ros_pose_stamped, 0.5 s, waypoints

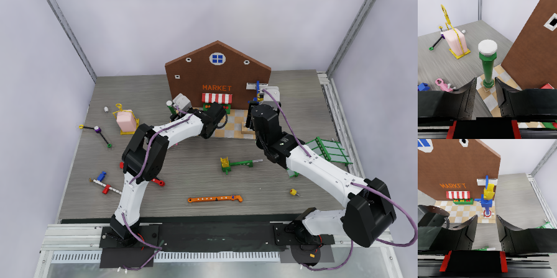R 369 -160 223, 95 -8 -31, -9 -100 -2, 46. L 442 149 108, 65 72 -23, 76 -64 12, 43. Camera -162 7 966, 50 1 -87, -1 -100 -2
right_pose: {position: {x: 0.3691, y: -0.1605, z: 0.2231}, orientation: {x: 0.808, y: -0.042, z: 0.587, w: 0.019}}
right_gripper: {position: 0.0465}
left_pose: {position: {x: 0.4419, y: 0.1492, z: 0.1075}, orientation: {x: -0.694, y: -0.363, z: -0.583, w: 0.216}}
left_gripper: {position: 0.0429}

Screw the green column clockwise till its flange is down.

right_pose: {position: {x: 0.3691, y: -0.1606, z: 0.2227}, orientation: {x: 0.809, y: -0.045, z: 0.585, w: 0.020}}
left_pose: {position: {x: 0.4496, y: 0.1545, z: 0.1045}, orientation: {x: -0.691, y: -0.372, z: -0.585, w: 0.206}}
left_gripper: {position: 0.0432}
